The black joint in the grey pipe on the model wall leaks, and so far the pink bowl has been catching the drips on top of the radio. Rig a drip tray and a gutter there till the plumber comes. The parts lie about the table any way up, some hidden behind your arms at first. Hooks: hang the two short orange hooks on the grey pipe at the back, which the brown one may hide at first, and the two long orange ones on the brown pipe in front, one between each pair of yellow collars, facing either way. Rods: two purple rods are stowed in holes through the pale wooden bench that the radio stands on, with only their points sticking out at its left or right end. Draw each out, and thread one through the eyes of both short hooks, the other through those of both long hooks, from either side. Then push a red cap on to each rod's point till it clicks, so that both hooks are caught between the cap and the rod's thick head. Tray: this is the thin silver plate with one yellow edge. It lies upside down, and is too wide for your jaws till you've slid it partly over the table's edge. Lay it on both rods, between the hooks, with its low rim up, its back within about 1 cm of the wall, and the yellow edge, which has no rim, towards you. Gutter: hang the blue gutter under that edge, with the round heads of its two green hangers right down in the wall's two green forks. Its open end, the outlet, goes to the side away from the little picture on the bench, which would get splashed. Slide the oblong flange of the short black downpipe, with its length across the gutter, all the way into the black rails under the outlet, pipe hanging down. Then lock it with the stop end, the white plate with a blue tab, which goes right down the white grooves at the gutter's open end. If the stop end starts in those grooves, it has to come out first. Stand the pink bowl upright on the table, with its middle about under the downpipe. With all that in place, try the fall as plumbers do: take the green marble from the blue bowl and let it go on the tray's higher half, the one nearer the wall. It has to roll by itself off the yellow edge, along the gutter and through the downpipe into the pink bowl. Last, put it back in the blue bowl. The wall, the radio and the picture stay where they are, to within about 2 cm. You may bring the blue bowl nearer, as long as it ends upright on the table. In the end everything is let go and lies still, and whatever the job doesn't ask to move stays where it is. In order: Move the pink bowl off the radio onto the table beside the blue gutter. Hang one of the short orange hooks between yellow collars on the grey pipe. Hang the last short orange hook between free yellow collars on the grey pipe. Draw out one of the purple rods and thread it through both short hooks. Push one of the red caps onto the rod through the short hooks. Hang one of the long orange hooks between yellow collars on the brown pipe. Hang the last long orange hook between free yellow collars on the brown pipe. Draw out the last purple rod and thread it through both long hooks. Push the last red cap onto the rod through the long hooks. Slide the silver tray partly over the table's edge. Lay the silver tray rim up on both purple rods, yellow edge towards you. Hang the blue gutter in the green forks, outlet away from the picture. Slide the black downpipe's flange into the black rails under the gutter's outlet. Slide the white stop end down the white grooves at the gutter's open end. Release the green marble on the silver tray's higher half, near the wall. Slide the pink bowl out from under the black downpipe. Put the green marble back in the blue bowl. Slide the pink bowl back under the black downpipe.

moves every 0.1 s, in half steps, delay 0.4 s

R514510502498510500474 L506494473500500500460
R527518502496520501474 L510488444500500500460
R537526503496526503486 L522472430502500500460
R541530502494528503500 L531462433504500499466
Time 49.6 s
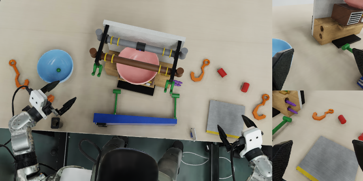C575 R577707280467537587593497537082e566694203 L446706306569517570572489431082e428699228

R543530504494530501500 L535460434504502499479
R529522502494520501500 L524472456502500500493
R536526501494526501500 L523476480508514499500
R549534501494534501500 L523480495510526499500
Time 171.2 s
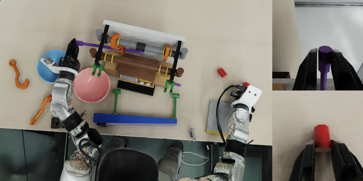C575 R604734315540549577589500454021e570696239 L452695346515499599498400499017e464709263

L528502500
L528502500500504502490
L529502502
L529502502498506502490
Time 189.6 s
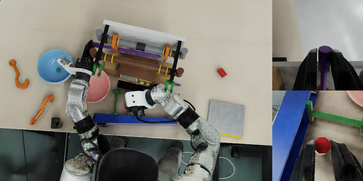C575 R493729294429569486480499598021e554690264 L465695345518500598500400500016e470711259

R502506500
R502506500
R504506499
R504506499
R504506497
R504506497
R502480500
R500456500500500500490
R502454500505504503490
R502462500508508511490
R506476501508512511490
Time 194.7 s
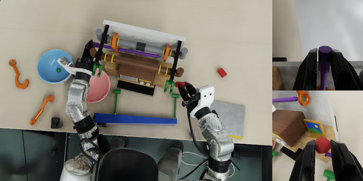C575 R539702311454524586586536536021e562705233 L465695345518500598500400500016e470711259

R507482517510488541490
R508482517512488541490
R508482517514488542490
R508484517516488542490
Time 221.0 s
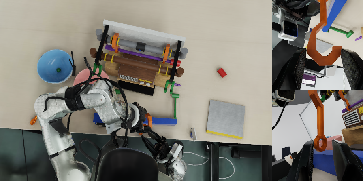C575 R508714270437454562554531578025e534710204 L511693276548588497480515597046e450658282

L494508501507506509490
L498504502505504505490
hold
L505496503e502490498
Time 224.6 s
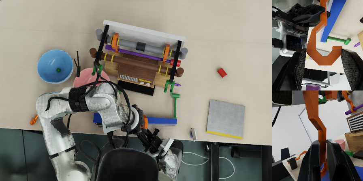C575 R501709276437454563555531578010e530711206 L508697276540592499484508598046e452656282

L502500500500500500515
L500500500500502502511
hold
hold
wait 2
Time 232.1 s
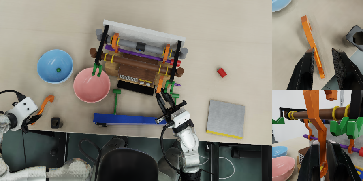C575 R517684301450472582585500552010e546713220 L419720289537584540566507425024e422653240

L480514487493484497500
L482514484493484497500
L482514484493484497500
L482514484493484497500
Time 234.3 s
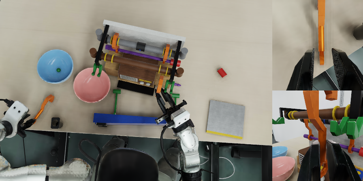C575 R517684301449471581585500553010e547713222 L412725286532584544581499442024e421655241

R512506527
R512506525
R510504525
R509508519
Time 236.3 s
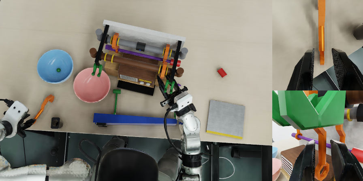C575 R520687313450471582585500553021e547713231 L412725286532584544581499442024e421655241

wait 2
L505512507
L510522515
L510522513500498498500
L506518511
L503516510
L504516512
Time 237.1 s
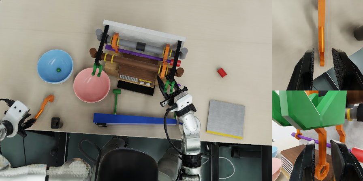C575 R520687313450472582585500552021e547713231 L413727287533584543581499441024e421656242

L503512510
L503512508
L503512508
L503514508
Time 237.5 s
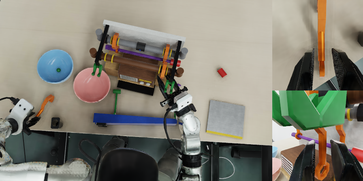C575 R520687313450472582585500552021e547713231 L415730289533584543581498442024e421658245

L501508506
L501504504
hold
L500500500500498500476
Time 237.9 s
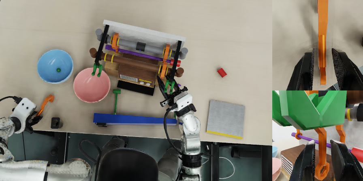C575 R520687313450472582585500552021e547713231 L415732290533584543582498442024e421659246

L500498500498498500476
L500498500498500500490
L500500500500500500491
L500500500500500500491
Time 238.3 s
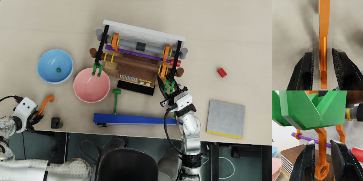C575 R520687313450472582585500552021e547713231 L415733290532584544582499442010e421660247

L500500500500500500491
hold
hold
hold
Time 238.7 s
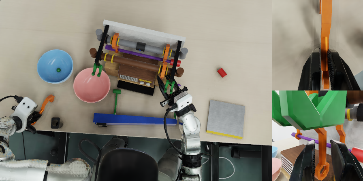C575 R520687313450472582585500552021e547713231 L415733290532584544582498443010e421660247

hold
R508504487 L500480500
R516508471 L500458498
R524510458 L513446490504500497491
R526506454 L525450480507500495491
R516500469 L546460465515500492491
R508492487 L561470457521500489491
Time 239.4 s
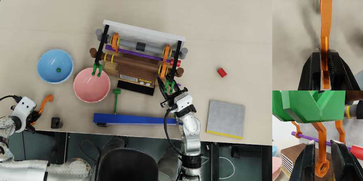C575 R522689311451473583586500551021e547713228 L415729291531584545583499444010e421658244

R502492498 L568476454522500487491
R502496500 L570478454524500486491
R502496500 L572466463532498483491
R502496500 L567452490540498484491
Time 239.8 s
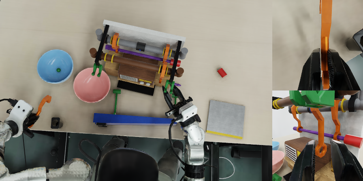C575 R525691306451473583586500551021e548713222 L419721285532579552584501446010e423651238

L566452484538496484491
L565464462530494486491
L563468459526494484491
L566468456525494480491
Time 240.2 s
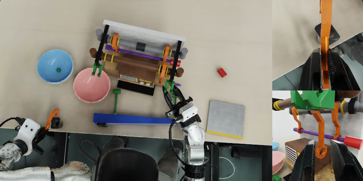C575 R525690306451472582586500551021e548713222 L430717277536569562585502448010e425646239

L571466458527492480491
L559476459518494483491e488526498
L559480459514494482491e488526504
L566472468521492479491
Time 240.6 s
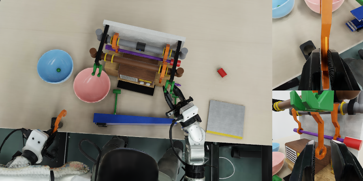C575 R525690306451472582586500551021e548713222 L439711273537553576587508452010e424648238

L576458491533492477491
L576460493529494480491
L567454519534490481491
L563454533536490481491
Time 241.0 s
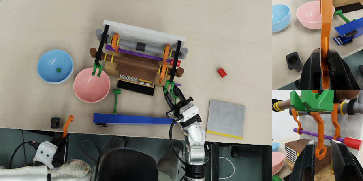C575 R525690306451472582586500551021e548713222 L449705270538534586590509457010e422654239

L540466529526492486491
L537462545532492485491
L542450565540494484491
L538460555530494484491
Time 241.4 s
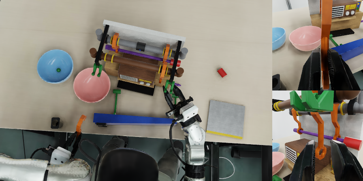C575 R525690306451472582586500551021e548713222 L461700271537515591592506461010e420662245

L532470552520492485491
L533472558520492485491
L533470564520494485491e508546515
L532472566520494487491e510546513
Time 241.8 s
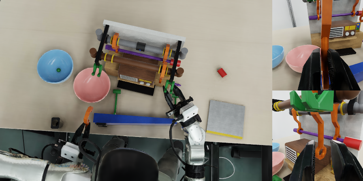C575 R525690306451472582586500551021e548713222 L467694280534494594594507467010e420669248

L528468571524492486491
L528462567525496488491
L520474558519496489491
L517480548515496490491e516534512
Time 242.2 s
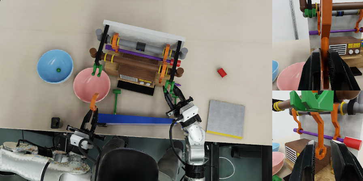C575 R525690306451472582586500551021e548713222 L473691291529480594596504471010e422676252

L518482540513498490491e515536508
L513478533511498492491
L512478525511500494491
L511482519509500493491
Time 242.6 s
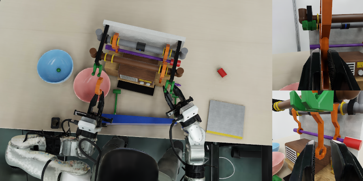C575 R525690306451472582586500551021e548713222 L477686302525466591597502474010e424683256

L508484515507502493491
L508484513507502493491
L510484511507502493491e508518499
L512484510507502493491e510520499
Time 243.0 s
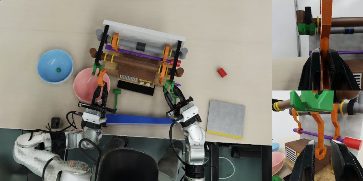C575 R525690306451472582586500551021e548713222 L479685307522461589597502477010e427687257

L508482513507500493491
L507480509507502495491
L507484503503502493491
L506486499503504493491
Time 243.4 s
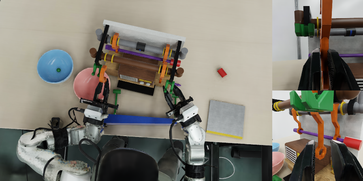C575 R525690306451472582586500551021e548713222 L480685310522459588597501477010e428689258

L506486497503504493491
L506486497503504495491
L505486495503504493491
L505488495501502496491
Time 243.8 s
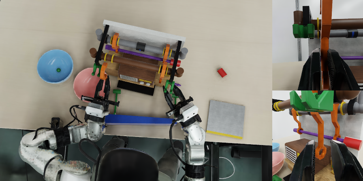C575 R525690306451472582586500551021e548713222 L480684311521457588597502478009e429690259

L502492498
hold
hold
hold
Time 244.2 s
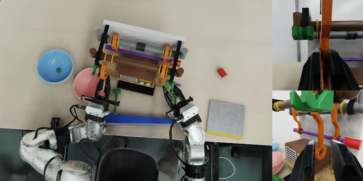C575 R525690306451472582586500551021e548713222 L480683311521456587597500476009e429690259

L503502520
L507502537
L509504549502498500491
L507506546
L503506538
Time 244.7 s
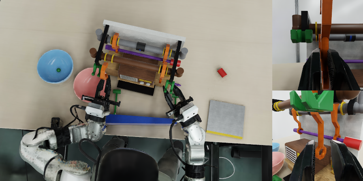C575 R525690306451472582586500551021e548713222 L481682312521456587597500476009e430691260

L502508530
L503510524
L503510518
L502506514
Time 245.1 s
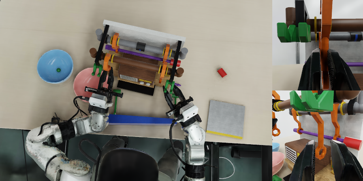C575 R525690306451472582586500551021e548713222 L483683319521455587597500477009e433692262

L501508510
L501512506
L499514504
L500510500
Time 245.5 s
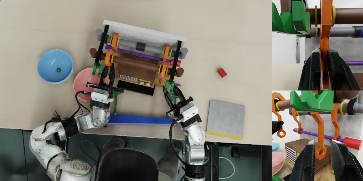C575 R525690306451472582586500551021e548713222 L483685323521455587597500477009e435694264

L500504500
L502502500500500502514
L502502500500500502512
L502502500500500502509
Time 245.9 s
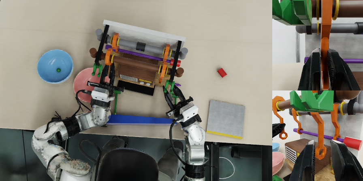C575 R525690306451472582586500551021e548713222 L483687324520455587597499477009e436695264

hold
hold
hold
hold
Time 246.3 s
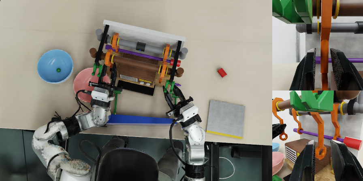C575 R525690306451472582586500551021e548713222 L483687324520455587597499478021e436695264

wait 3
R502508502497498490500 L496508484
R507514503493498483500 L493516469
R511524507490496471500 L490522455501500504500
R513528506487494464500 L487520451501500506500
R515532508486494460500 L489514465502498516500
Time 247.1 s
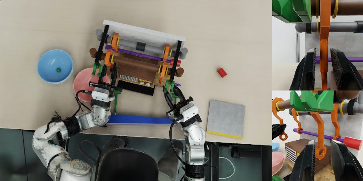C575 R525690306450473582586499552021e549712223 L483687323520455587597500477021e435695263

R515532508484496460500 L493508481503496522500
R517534508484496460500 L492508489504492528508
R519534507484496458500 L491510491502492530508
R520534509486496458500 L491510491501492532505
